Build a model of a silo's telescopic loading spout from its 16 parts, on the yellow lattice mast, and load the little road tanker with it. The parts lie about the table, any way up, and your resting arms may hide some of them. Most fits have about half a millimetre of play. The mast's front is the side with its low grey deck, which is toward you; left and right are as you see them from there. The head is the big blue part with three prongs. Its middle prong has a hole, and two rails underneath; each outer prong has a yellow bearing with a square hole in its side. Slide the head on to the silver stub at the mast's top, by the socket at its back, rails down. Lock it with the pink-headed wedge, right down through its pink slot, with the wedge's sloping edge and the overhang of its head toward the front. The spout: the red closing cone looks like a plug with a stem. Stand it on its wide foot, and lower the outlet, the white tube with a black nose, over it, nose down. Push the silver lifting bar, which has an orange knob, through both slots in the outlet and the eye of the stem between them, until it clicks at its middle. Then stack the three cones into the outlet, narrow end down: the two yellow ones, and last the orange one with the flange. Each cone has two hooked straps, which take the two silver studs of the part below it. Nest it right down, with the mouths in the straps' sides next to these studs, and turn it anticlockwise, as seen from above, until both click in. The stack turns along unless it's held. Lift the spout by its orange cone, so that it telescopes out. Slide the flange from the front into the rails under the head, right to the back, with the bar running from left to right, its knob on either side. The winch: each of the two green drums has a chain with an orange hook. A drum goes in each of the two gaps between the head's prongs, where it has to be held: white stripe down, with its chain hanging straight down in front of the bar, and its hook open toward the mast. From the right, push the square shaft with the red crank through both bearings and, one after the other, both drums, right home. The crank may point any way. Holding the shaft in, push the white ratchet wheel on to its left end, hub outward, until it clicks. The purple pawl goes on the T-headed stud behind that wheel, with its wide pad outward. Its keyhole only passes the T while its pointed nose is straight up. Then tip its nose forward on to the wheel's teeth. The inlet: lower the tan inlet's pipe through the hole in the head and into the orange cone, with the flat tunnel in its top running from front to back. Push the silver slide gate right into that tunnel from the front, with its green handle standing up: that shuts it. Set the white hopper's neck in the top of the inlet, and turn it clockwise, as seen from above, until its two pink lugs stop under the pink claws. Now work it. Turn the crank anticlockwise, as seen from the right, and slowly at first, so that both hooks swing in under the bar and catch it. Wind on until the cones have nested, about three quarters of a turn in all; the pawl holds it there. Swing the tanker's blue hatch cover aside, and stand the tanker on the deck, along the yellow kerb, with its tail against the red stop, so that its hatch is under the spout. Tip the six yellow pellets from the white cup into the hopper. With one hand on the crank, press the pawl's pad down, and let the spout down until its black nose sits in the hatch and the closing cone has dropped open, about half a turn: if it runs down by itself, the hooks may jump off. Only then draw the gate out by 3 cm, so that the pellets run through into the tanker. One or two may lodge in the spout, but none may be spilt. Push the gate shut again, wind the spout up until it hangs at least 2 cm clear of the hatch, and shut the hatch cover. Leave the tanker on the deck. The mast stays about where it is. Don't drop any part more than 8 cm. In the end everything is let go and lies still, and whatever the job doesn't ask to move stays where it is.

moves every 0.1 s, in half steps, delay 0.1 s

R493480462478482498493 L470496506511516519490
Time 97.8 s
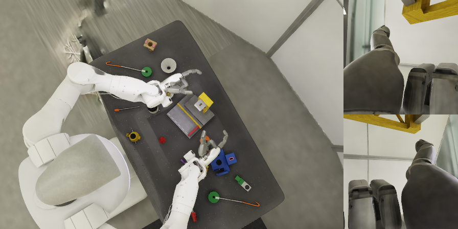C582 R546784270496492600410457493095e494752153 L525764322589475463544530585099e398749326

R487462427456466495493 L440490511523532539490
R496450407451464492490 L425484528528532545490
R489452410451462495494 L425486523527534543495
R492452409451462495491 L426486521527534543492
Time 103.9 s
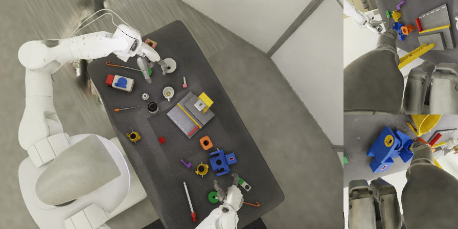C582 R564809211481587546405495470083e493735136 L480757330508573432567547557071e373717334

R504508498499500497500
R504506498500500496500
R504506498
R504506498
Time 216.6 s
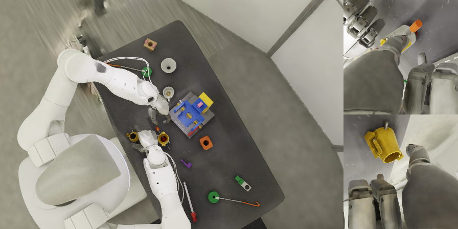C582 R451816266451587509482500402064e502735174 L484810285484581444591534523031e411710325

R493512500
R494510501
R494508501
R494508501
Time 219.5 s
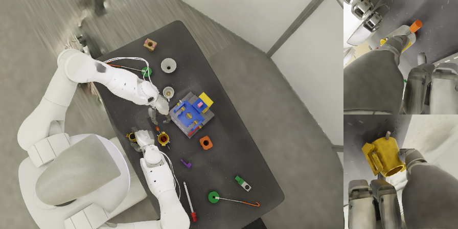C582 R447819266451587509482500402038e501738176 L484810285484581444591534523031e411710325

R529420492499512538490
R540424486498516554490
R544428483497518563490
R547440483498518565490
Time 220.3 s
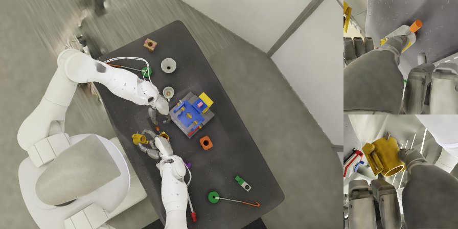C582 R463791261407525525469477408038e500740157 L484810285484581444591534523031e411709325

R545478482501522565490e475554462
R545484482503524566490e468560460 L503462481500500488515
R545490479503524566490 L508422462500500478515
R544492481504526564490 L513406458503502473522
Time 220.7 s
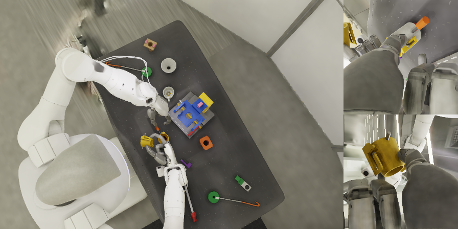C582 R473787257411479541469462413038e495750150 L484804282488582444593529523041e409707325

R545494482505526563490 L513406458505506470516
R545496482505528563490e462546463 L513406458509510468522
R545496482505530563490e460540462 L513408458510510466516
R545498479504532560490 L518408457512512463524
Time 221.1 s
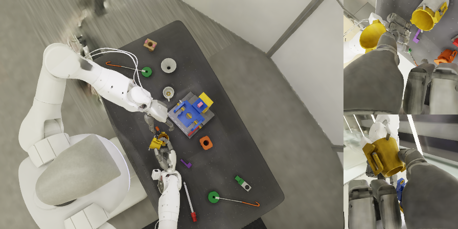C582 R483785253441441555472451417038e489758144 L487785273504585448598507518068e402698325

R546496480505536558490 L522410455516514460518
R548492481505538558490 L535420449519518455510
R549490479505540558490e456526465 L545430446522520452500
R549486479506542554490 L526464467513512473500
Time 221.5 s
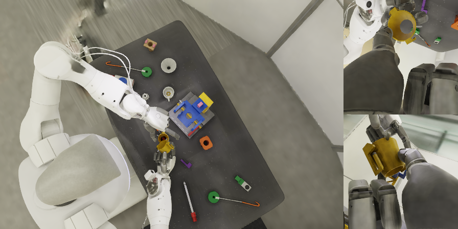C582 R493783249488422562474442423038e482763138 L493767263526587458596474505089e400691323

R547484478504542553490 L507492490503504492500
R528490487502524530490
R505500496500506507490e483512494
Re492506497
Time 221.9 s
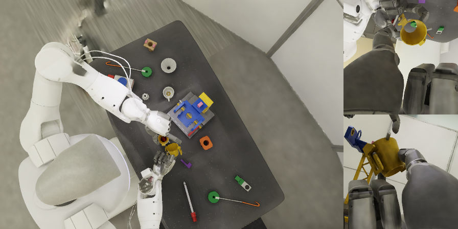C582 R501780246524422558474437427038e473768133 L495764260531586459594466501089e402690321

hold
hold
hold
L503510495
L507518490
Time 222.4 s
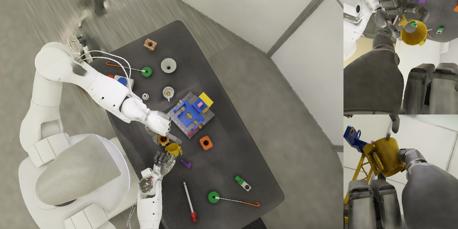C582 R501780246524423558474437427038e472769132 L495764260531586459594466501089e402690321

L508520488502500501500
L507518490
L507516490
L504510493503500499500
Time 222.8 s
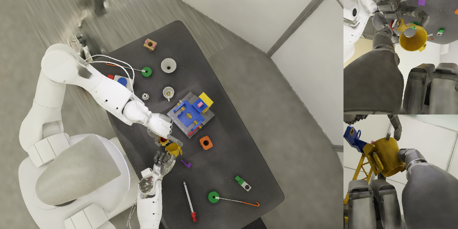C582 R501780246524423558474437427038e472769132 L497768258531586460594467501089e406691320

L503508495
L504510493
L504512493
L504510493
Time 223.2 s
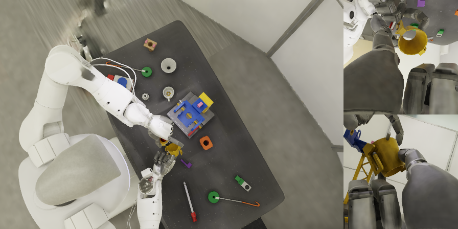C582 R501780246524423558474437427038e472769132 L497770256531587461594466500089e409692319

L503510495
L503508495
L503508495500502500500
L502506497
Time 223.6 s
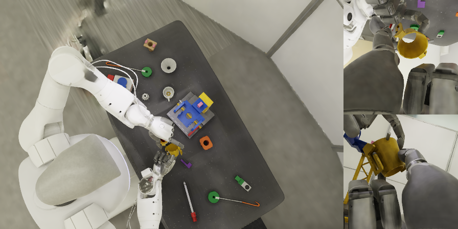C582 R501780246524423558474437427038e472769132 L498772255531587461594466500089e411693319

L502506497
L503506495
L502504497
L502504497503500499500
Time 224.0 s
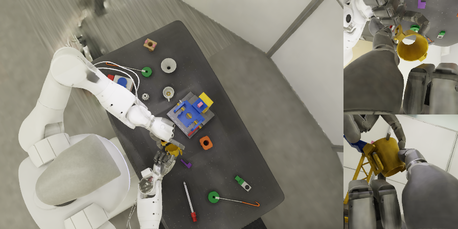C582 R501780246524423558474437427038e472769132 L499774255531587461594466499089e412693318

L502506497
L502506497
L502506497
L503506495
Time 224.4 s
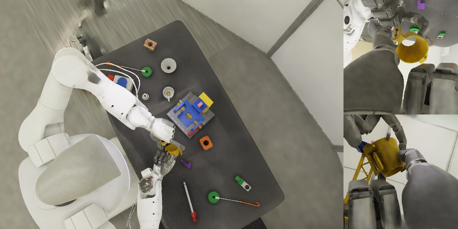C582 R501780246524423558474437427038e472769132 L499775254531587462594466499089e413694317

L503506495
L502506497
L501502498500500500460
L500500500500500500460
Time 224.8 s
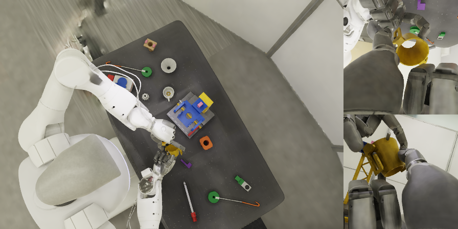C582 R501780246524423558474437427038e472769132 L499776253531587462594466499079e414694317

L500500500500500500460
L500500500500500500460
L500500500500500500460
L500500500500500500460
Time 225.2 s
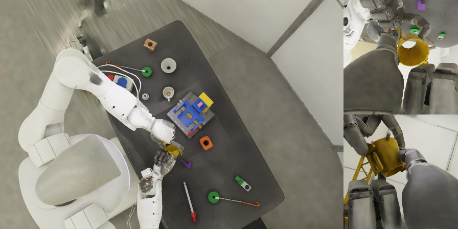C582 R501780246524423558473437427038e472769132 L499776253531587461594466499067e415694317

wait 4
R500500500500500500528
R500500500500500500528
R500500500500500500524
R500500500500500500506
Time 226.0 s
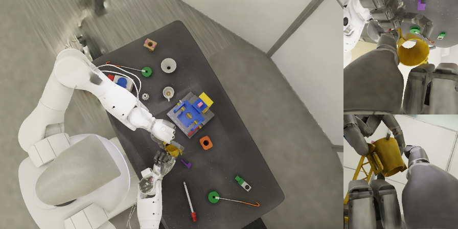C582 R501780246524423558474437427058e472769132 L499776253531587461594466499067e414694317

hold
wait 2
R497508493
R494516487
R495518485
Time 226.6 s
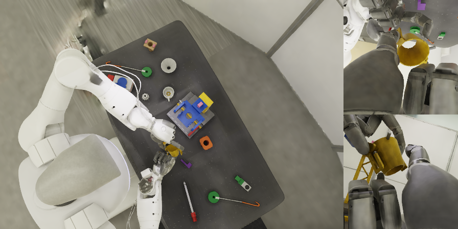C582 R500781246524423558474437427061e471769132 L499776253531587461594466499067e414694317

R496516488e467516488
R498514489e461520487
R495516490
R495510492
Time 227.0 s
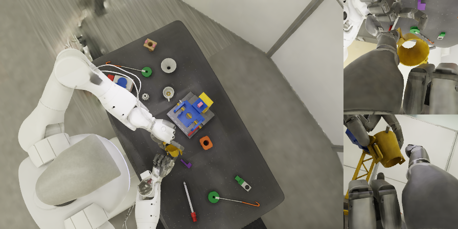C582 R499784243524423559474437427061e466771130 L499776253531587461594466499067e414694317

R497510493
R498508492e467516493
R498508492e459518490
R497512493
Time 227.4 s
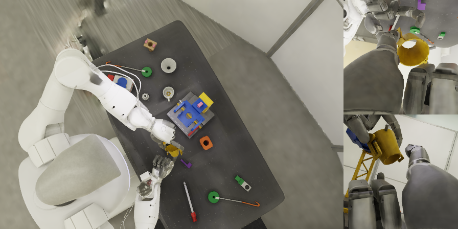C582 R499786242524422558474437427061e463773129 L499776253531587461594466499067e414694317

R499508494
R499506494e472512496
R499506494e463516495
R496510495
